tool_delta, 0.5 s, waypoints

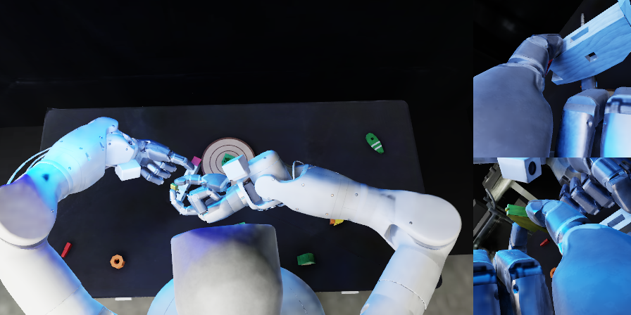R -146 912 282, -91 -6 40, 40 -9 91, 10, tips -42 -85 197, -41 -103 197, -26 -75 100, -5 -78 94, 13 -85 83. L -121 991 353, 90 8 -42, -4 99 11, 35, tips -44 75 197, -45 119 198, -25 77 99, -4 79 94, 15 84 84. Camera 1231, -1 93 36, 100 1 0

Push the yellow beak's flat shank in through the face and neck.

R492498499500500502490t500500500i500500500 L500500500500500500465t500500500i500500500
